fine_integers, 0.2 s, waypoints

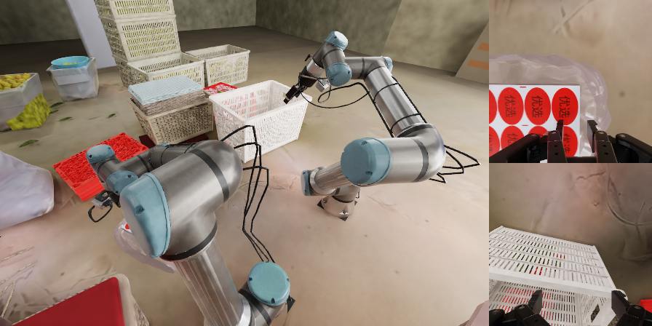R 376 -349 420, 50 0 -86, -1 100 0, 87. L 582 424 121, 0 -1 -100, 96 28 0, 34. Camera -111 530 846, 51 -58 -64, -75 -66 1
37603,-34891,41967,-200,26153,-3,8728,58223,42393,12132,18807,25160,-95,3407

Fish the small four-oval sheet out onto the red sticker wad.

37602,-34890,41968,-200,26153,-4,8733,57571,43460,18158,18671,24977,-314,3388
